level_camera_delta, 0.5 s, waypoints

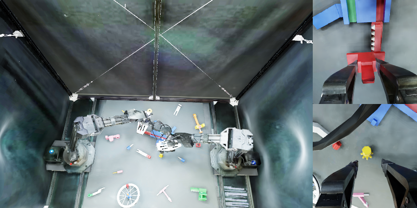R 79 1205 235, -27 96 -12, 94 29 21, 36. L -57 1223 404, -1 100 1, -31 1 -95, 27. Camera 1269, 2 90 43, 100 -3 0

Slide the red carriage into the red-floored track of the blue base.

R500500500500500500501 L494501497500500500473
